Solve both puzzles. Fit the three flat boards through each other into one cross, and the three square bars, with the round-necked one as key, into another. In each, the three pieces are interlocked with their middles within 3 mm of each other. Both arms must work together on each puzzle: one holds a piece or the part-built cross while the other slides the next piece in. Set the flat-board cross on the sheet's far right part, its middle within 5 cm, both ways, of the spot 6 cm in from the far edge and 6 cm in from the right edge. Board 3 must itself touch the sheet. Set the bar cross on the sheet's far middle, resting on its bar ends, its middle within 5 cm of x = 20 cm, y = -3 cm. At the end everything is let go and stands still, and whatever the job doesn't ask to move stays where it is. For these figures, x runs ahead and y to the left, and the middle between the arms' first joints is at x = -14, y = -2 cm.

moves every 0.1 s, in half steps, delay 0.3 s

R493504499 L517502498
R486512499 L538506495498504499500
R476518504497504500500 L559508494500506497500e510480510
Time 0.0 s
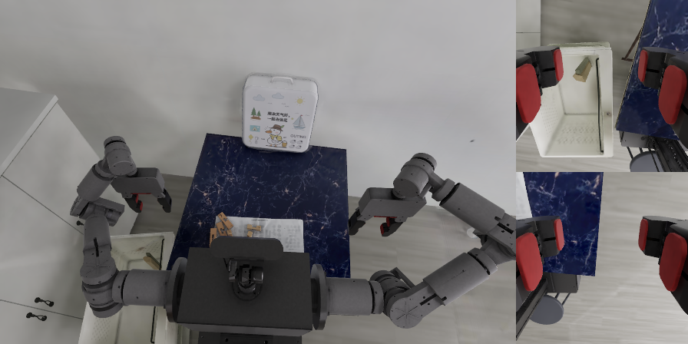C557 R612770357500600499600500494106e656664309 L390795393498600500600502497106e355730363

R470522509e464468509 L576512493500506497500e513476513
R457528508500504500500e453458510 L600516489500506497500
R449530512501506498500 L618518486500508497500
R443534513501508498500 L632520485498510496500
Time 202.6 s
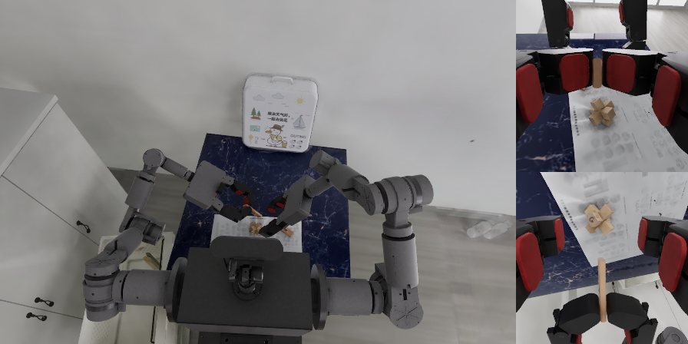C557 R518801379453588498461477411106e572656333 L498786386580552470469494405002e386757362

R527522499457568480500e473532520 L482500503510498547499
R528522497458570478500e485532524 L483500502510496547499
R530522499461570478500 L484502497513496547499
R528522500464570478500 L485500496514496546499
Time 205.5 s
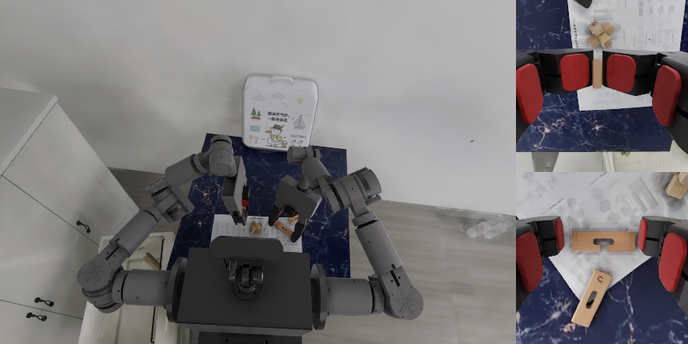C557 R535825380481595476422500563106e560685349 L490787384513599494484496401002e423715372

R500504500
R500508500
R500506500
R500500500
hold
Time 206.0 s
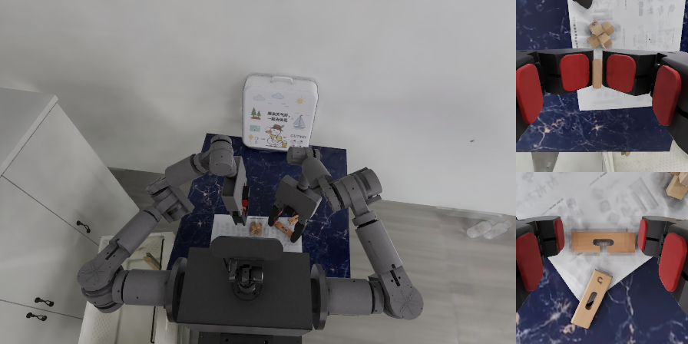C557 R535826379481595475422501563106e560685349 L490787384513599494484496401002e423715372

hold
R499502502500500500460
R499500502500500500460
R500500500500500500460
R500500500500500500460
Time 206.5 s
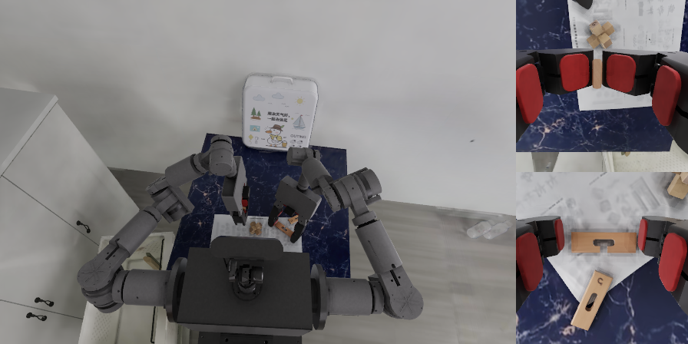C557 R535826379481595475422501563089e560685349 L490787384513599494484496401002e423715372

R500500500500500500460
R500500500500500500460
R500500500500500500460
hold
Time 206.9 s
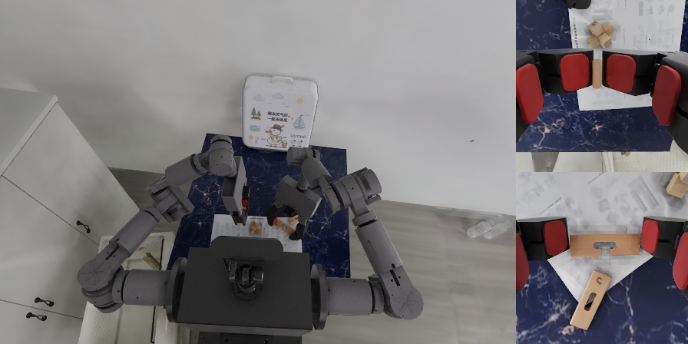C557 R535826379481595476422500563067e560685349 L490787384513599494484496401002e423715372

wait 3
R500492500
R500482500
R496466505
R494454508500502500490
R475460521502514501490
R459468531502526501490
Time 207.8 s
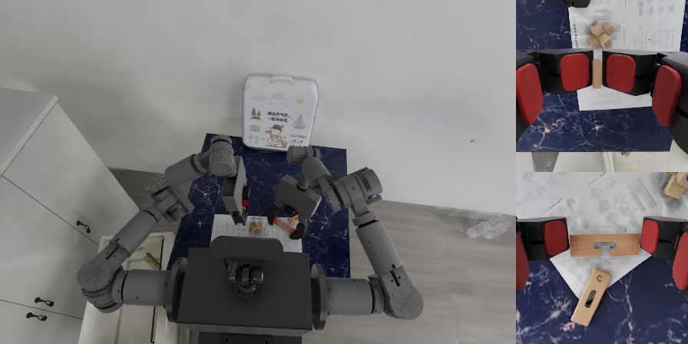C557 R535823379481595475422501563067e560684348 L490787384513599494484496401002e423715372

R442484545502538501490
R432500560501548498490
R424504567500552500490
R421504567500552503490
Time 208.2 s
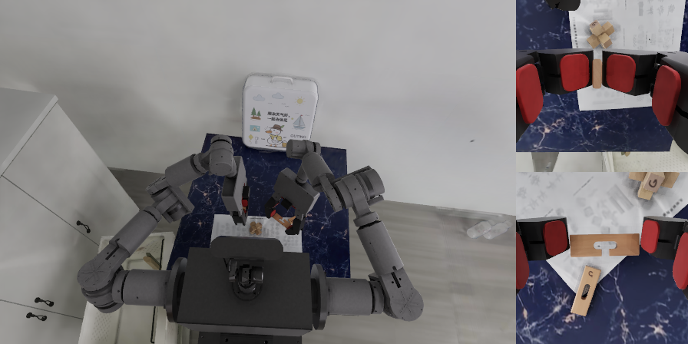C557 R528816386477595480435500576067e560683347 L490787384513599494484496401002e423715372

R420502566499552507490
R420502566498552509490
R424504564496550507490
R428506562496546507490
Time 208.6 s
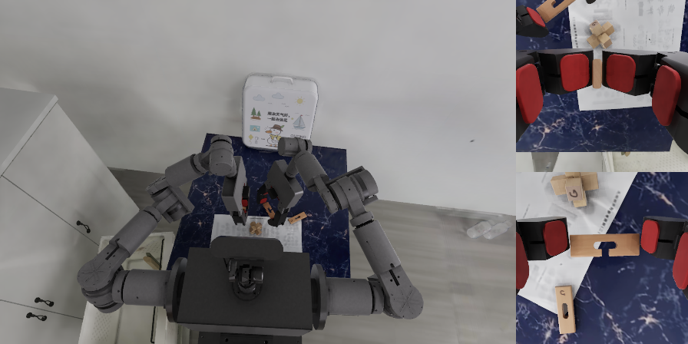C557 R512817401469595490468499595067e558688349 L490787384513599494484496401002e423715372

R448520548498534506490
R465530533497524503490
R484536516499512502490
R496538502
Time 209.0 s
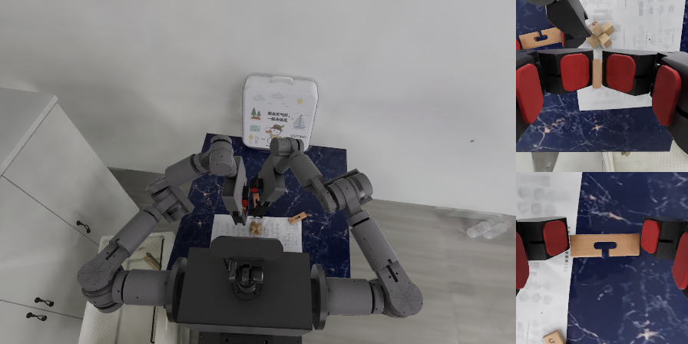C557 R497819414463593500502501600067e558695352 L490787384513599494484496401002e423715372

R500526500
R502516501
R502506501
hold
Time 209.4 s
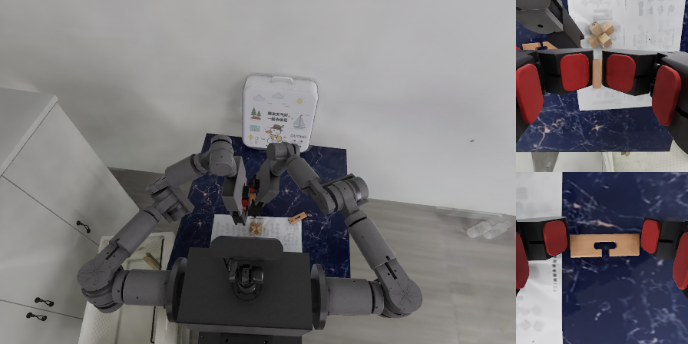C557 R495825414462592500506502600067e558700353 L490787384513599494484496401002e423715372

hold
hold
R500500500500500500540
R500500500500500500540
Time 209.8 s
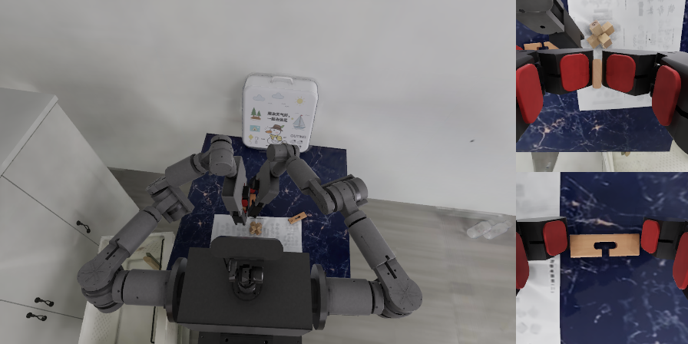C557 R495826415462592501505501600067e559701354 L490787384513599494484496401002e423715372

R500500500500500500540
R500500500500500500507
R500500500500500500514
hold
hold
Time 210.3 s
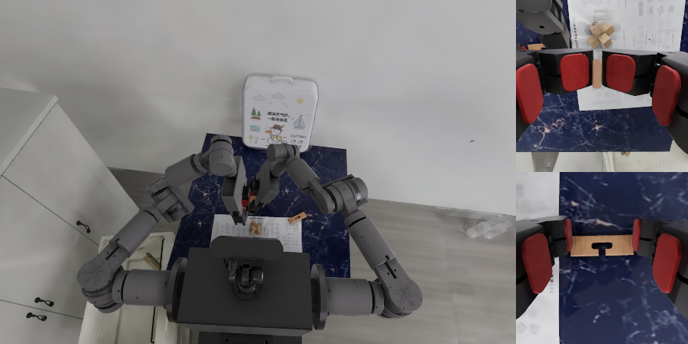C557 R495825416462592501505501600105e559701354 L490787384513599494484496401002e423715372

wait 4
R501496498
R504490498
R510468498500502497500
R516448500500506497500
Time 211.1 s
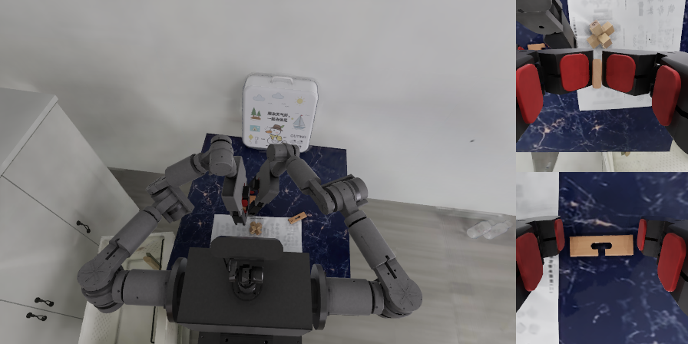C557 R495826415462592501505501600106e559699353 L490787384513599494484496401002e423715372

R546456489498526493500
R571474473497544487500
R601482472499558486500
R613486474499562486500
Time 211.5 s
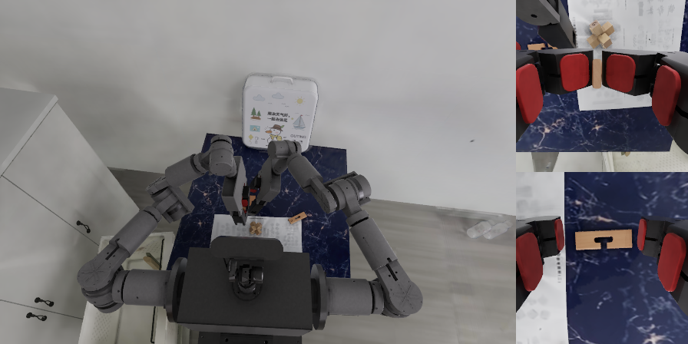C557 R500818413464593503514502599106e558689349 L490787384513599494484496401002e423715372

R619490472499562489500
R620490474502560491500
R617488475503560497500
R617488475503558500500
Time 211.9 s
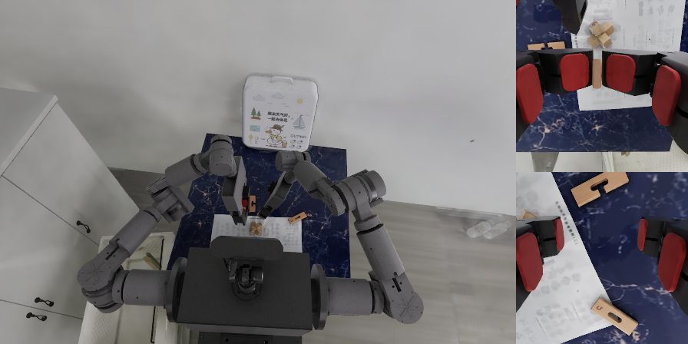C557 R523817406478597513554501584106e558670338 L490787384513599494484496401002e423715372

R603496476502552504500
R589504477502544504500
R551516485500526503500
R519524492499510502500
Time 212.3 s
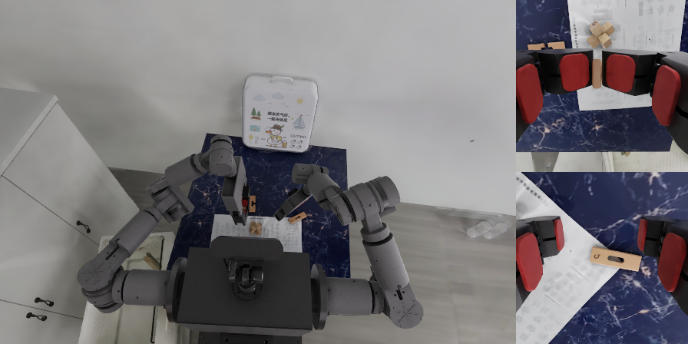C557 R546815400486597521583500555106e559661329 L490787384513599494484496401002e423715372

R504516498
R501506498e512498507
Re510496503
hold
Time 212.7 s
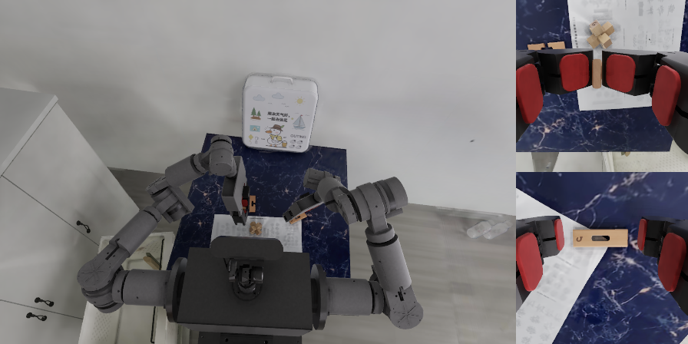C557 R553819397487597522590502544106e561659329 L490787384513599494484496401002e423715372

hold
hold
hold
hold
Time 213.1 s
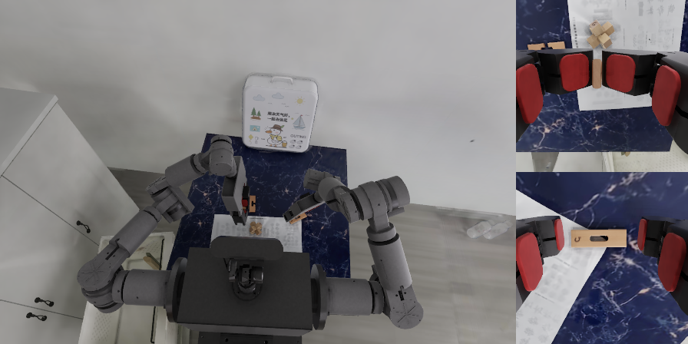C557 R553819398487597523590501544106e562659330 L490787384513599494484496401002e423715372

R493506502502498501500
R486510504
R487520503500498500500
R492530501499498502500
R496524499e513510521
R498516499
R499508502
